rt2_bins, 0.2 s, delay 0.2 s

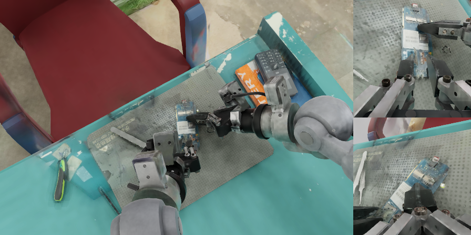R 838 -88 9, 61 54 -58, 36 -84 -40, 0. L 791 -51 26, 49 -53 -70, -46 -83 31, 17. Camera 607 83 772, 30 -18 -94, -51 -86 0

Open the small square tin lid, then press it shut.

0 127 128 128 128 128 128 255 127 126 128 127 128 128 204
